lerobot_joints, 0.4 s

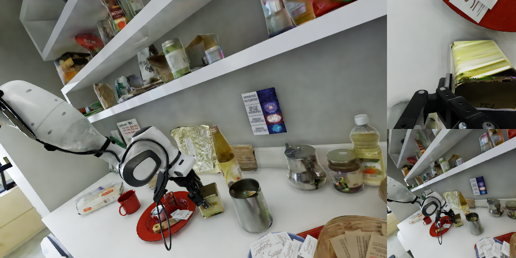R joints 4 42 -14 -111 12 168 33, 667 -133 56, 26 -12 -96, 75 65 12, 70. Camera 283 -613 477, 67 70 -25, 60 -71 -37
{"j1.pos": 3.6, "j2.pos": 41.7, "j3.pos": -13.6, "j4.pos": -111.3, "j5.pos": 12.1, "j6.pos": 167.9, "j7.pos": 32.8, "grip.pos": 81}

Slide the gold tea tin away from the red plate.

{"j1.pos": 4.6, "j2.pos": 38.2, "j3.pos": -14.8, "j4.pos": -113.0, "j5.pos": 11.5, "j6.pos": 166.2, "j7.pos": 33.1, "grip.pos": 35}
